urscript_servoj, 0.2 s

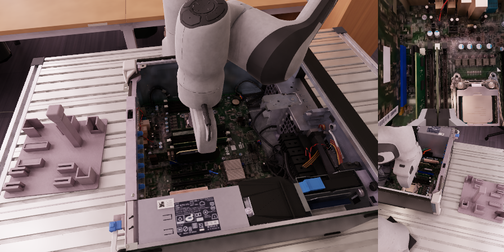R joints -45 -76 103 -164 98 107 79, 276 130 54, 1 0 -100, -89 -45 0, 2. Camera 595 219 510, -55 -20 -81, -32 95 -1
servoj([-0.7932, -1.3289, 1.7895, -2.8588, 1.7154, 1.8672, 1.3796])
rq_move(250)

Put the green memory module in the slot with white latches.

servoj([-0.7975, -1.3309, 1.7959, -2.8553, 1.7203, 1.8643, 1.3805])
rq_move(255)
